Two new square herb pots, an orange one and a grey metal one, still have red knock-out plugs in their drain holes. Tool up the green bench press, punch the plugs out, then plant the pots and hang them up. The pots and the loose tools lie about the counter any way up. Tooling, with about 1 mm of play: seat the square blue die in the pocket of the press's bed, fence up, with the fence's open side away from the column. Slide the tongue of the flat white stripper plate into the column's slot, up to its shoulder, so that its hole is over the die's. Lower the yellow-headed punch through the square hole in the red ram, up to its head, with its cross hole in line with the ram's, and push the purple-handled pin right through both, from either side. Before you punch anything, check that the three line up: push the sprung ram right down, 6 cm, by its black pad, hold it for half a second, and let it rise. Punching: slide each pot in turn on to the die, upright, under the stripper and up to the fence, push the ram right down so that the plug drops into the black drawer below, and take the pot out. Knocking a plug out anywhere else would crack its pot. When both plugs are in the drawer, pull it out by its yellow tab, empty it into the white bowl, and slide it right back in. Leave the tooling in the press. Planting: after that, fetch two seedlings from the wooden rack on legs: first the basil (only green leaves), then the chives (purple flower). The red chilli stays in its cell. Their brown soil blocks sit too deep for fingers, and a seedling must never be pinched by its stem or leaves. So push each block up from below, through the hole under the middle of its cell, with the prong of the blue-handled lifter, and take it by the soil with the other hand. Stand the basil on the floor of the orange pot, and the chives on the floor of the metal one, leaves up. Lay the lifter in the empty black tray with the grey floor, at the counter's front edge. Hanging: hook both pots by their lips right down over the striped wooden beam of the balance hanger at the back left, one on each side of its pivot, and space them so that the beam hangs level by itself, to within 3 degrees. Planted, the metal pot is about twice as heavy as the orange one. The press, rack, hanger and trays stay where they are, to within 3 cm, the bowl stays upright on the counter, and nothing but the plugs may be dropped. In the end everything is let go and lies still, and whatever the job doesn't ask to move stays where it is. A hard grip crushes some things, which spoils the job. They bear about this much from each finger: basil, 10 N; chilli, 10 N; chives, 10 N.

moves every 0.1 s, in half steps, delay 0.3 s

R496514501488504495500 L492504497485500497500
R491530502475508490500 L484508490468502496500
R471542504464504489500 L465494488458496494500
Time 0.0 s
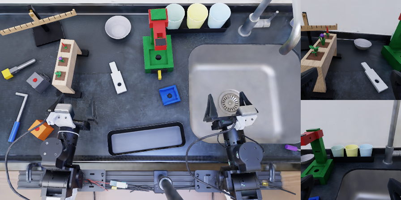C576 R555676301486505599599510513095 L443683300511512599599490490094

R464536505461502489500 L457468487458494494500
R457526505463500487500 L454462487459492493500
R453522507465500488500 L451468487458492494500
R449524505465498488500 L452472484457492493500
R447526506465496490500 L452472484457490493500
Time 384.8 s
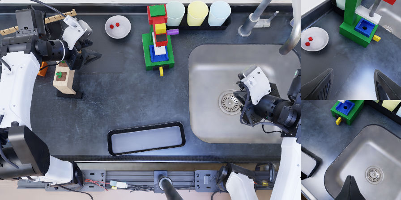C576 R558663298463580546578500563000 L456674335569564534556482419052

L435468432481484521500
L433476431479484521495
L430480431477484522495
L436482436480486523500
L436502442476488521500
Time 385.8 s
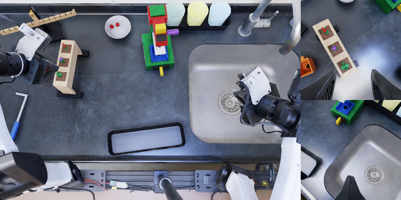C576 R558663298463580546578500563000 L427666319538586534581487443046

L432556456465492515500
L434560451462490514500
L440560452461492513500
L441566459465488515494
L437572467466486516494
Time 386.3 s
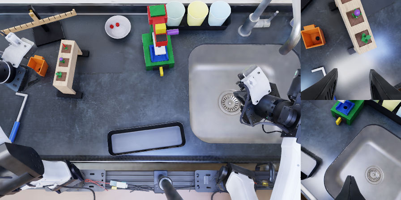C576 R558663298463580546578500563000 L412673313524594524588489454042

L435576474468482518500
L431586475466480519500
L431590472463480519500
L441580472466482516500
L443580470468484515500
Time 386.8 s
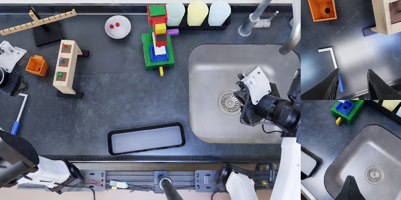C576 R558663298463580546578500563000 L400682308512599510593492464036

L448576471469486513500
L453574470469486511500
L465562475474490507500
L476556476478492506500
L482550476481494503500
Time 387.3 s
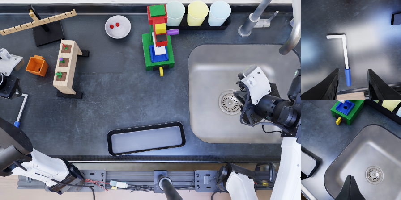C576 R558663298463580546578500563000 L389694305502600495597497475036

L485550476483496502500
L487550476482496500500
L492548478483496499500
L497546479485498497500
L502544475486498496500
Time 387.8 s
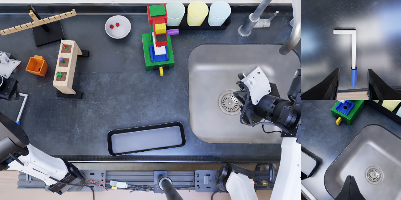C576 R558663298463580546578500563000 L384700304497599489598500480036

L505546472486498496500
L503544473486498496500
L504536478488500495500
L501530480489500496500
L504528480488500495500
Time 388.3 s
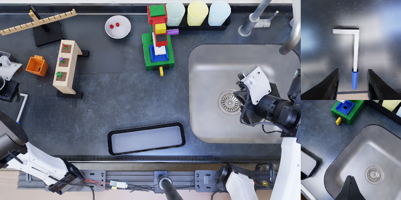C576 R558663298463580546578500563000 L383704303497599486598501481036

L504528480488500495500
L506528479488500495500
L506528479488500495500
L504524480489500496500
L502514487493500498500
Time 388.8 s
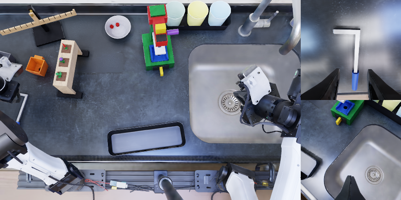C576 R558663298463580546578500563000 L383705303497599486598501482036

L500504494
hold
hold
hold
L494516505501500504500
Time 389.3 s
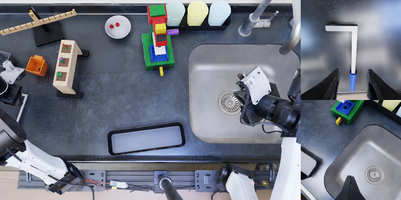C576 R558663298463580546578500563000 L383708300498598481598498482036

L488532510505500509500
L490544506502500509500
L493548504501500507500
L494542502
L497538500501500502500
L500530497
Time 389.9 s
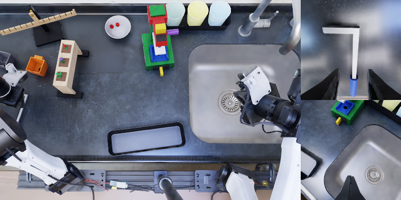C576 R558663298463580546578500563000 L383713299496598481598500482036

L500526494500500500500
L500516497
L497508503
L497502505
L497502503
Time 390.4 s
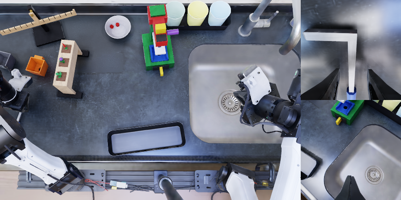C576 R558663298463580546578500563000 L384719297496598479598500482036

hold
hold
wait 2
L500500500500500500464
L500500500500500500464
L500500500500500500486
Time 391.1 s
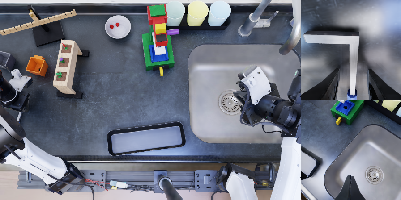C576 R558663298463580546578500563000 L383720298496598480598500482036

L500500500500500500493
L500500500500500500493
L500500500500500500493
L502468496
L506436492497500500493
L502428496
L500424503501500502493
L500436503
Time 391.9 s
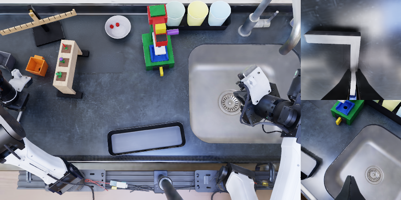C576 R558663298463580546578500563000 L383720297496598479598500482008

L505450496
L505454496
L503454497
L502454499
L500454500
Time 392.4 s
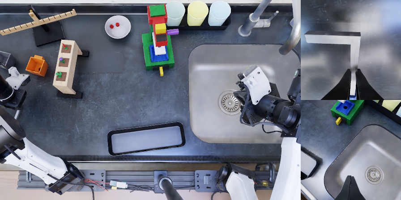C576 R558663298463580546578500563000 L383716298497598478598499482008

L501460502
L501476502
L503492497
L503504497
L500504500
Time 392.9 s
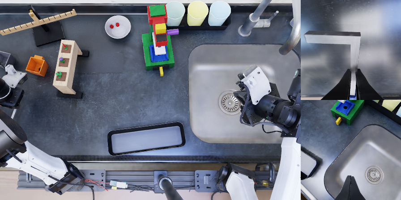C576 R558663298463580546578500563000 L383710298495598480598501482008

L498504501
L498504501
L500504503
L500504503
L498504501
L498504501
L500504503
L498504501
L526490499505488493493
L554478495508476488493
L564472495508474485493
L577452494514468485493
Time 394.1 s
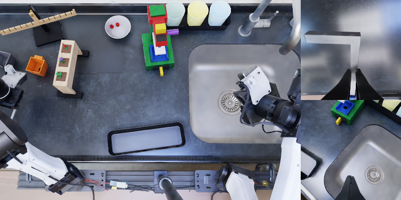C576 R558663298463580546578500563000 L383710297496598480598500482008

L585440498518466487493
L584442499518470487493
L585438500521468487493
L585440500521466487493
L578448498517468486493
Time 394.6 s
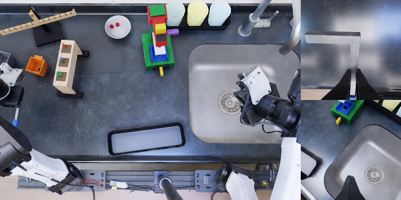C576 R558663298463580546578500563000 L390702297500599487600500498008

L576442503519468489493
L573438508522468489493
L569436512523470490493
L570430513526468491493
L570426516528466489493
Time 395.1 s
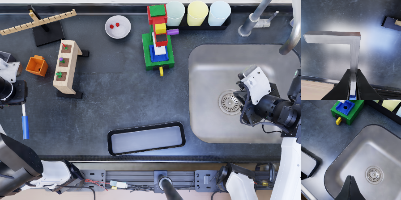C576 R558663298463580546578500563000 L400688298501600501598499518008

L565430517526468491493
R501500513512502490500 L574432518525468483493
R500502524521502479500 L582436519523466478493
R501502526523502478500 L571452515519472479493
R491500526530500474514 L578462520513472470493
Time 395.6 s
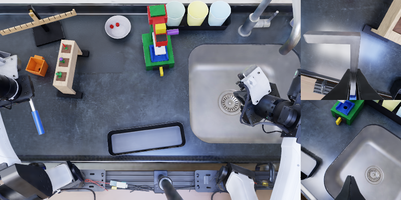C576 R558663298463580546578500563000 L409677299500599513594495533008

R484502527536498471506 L585470524508470461493
R470506523541492467506 L598472531508468454493
R470500526545494466500 L604474534506466449493
R471494531549494465508 L603474543509464447493
R471494533551496467505 L598470552515464447493
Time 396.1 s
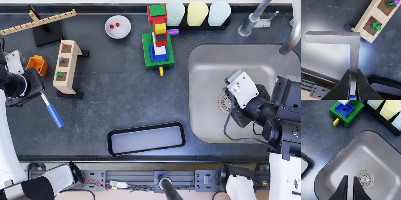C576 R552665299469578555572482567006 L421670302509598520586482548008

R471490533552496468508 L599472549512464447493
R471484533553496470506 L599476547512464447493
R471480533554496471509 L594486541506462452493
R469478535556496470506 L588496535500462457493
R465476533557494471509 L576518532489462469493
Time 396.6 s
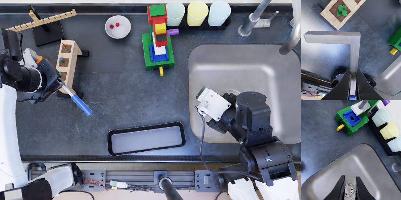C576 R540670298472570566553454571016 L437667306528593524567463564008

R462474533559494473506 L563538533482460479493
R461472531559492473509 L562552531476460481493
R458470528560492474506 L560562533470458484493
R454468527560492477509 L560568533468458485493
R453468525558492479506 L560566530468458485493
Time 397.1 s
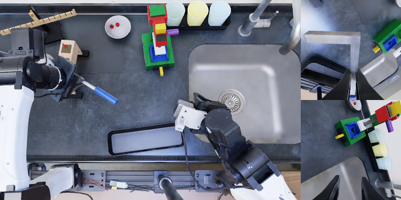C576 R529673298472558577531429564030 L450670308537590524545460580008

R453466522557492480507 L565564526467460484493
R452468521555492481500 L569564522466462482493
R455468518554492483500 L572562519466464482493
R458468515552492484500 L573562514467466481493
R459468514549492486500 L564546513474470483493
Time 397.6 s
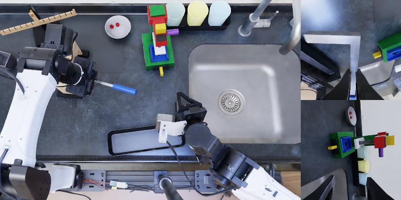C576 R518676298468541585506411545042 L461681310538592511523479595008

R460468511546492489500 L555532511480474486493
R463468509545492490500 L542516509488484486493
R465468509543492492500 L533510508492490488493
R464472505540490492500 L528506508497496487493
R464474505537488494500 L528506508498498489493
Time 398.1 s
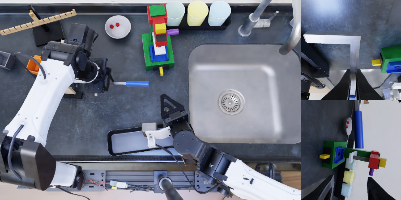C576 R508680298463529588484404525043 L468689312540592503504495600008

R473468502530492501500 L528506508499500487493
R478470506525494505500 L528506508501502489493
R480472507521494506500 L524504506499502490493
R481484509518496503500 L515504503499502493493
R488484508515498505500 L507504499
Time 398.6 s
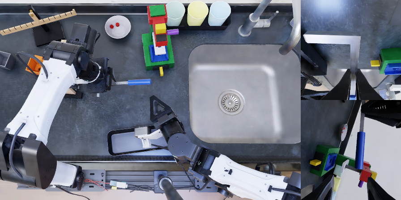C576 R501682299458520588471405508043 L470690312541591502500497600008

R494482508512500508500
R496482511509500508500
R498488513507502508500 L497504497
R497492515505502506500 L496502495
R497490515507502508500 L497502497
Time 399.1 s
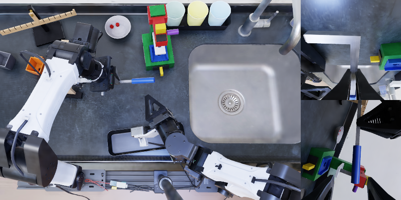C576 R498683300455516588468405501043 L473690313545589502501497600008

R498482513506502510500 L497502497
R497476508508502512500 L497502497
R498472507508502512500
R498474507506502510500
R500476506506502510500
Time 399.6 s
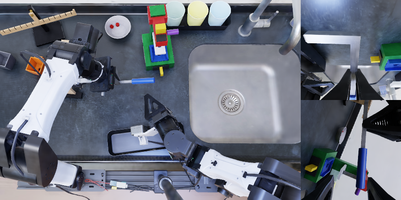C576 R497686301456518588465406502043 L473690313545589502501497600008

R500476506506502510500
R500476506506502510500
R500482506505502506500
R500490503
R500496503
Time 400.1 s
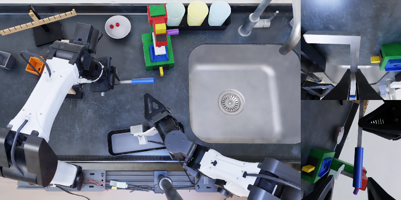C576 R497684301455516588468405501043 L473690313545589502501497600008

hold
hold
hold
hold
R492492509501498504500
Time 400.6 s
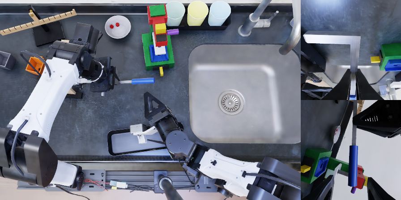C576 R497683302455513588470405499043 L473690313545589502501497600008

R484486519504496507500
R481488530502498506500
R476486534502496506500
R481486521502496506500
R484492519503496503500
R485498516
